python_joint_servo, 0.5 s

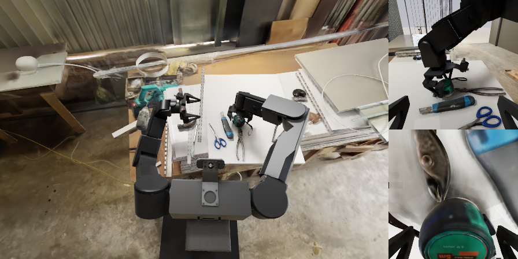R joints -96 26 114 -79 53 62 -67, 494 -198 270, -19 -4 -98, 27 96 -9, 89. L joints 42 -17 -18 79 84 -60 -61, 460 39 426, 0 -100 0, -100 0 0, 99. Camera -165 50 1281, 51 1 -86, 2 -100 0
right.servo_j([-1.674, 0.454, 1.986, -1.375, 0.917, 1.083, -1.171])
right.gripper.move(0.089)
left.servo_j([0.736, -0.289, -0.313, 1.387, 1.467, -1.050, -1.060])
left.gripper.move(0.099)

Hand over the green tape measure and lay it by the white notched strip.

right.servo_j([-1.670, 0.459, 1.985, -1.381, 0.914, 1.079, -1.173])
right.gripper.move(0.087)
